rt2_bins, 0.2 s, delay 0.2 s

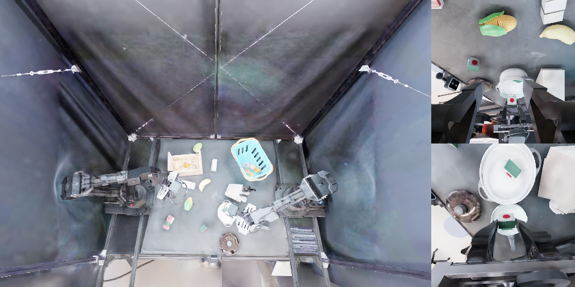R -125 -157 83, 5 14 -99, 91 -42 -2, 36. L -2 193 197, -24 -52 -82, 91 -42 0, 45. Camera -231 10 1258, 44 -1 -90, 1 -100 1

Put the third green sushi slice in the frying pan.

0 128 128 122 129 129 127 255 128 128 128 128 128 128 79
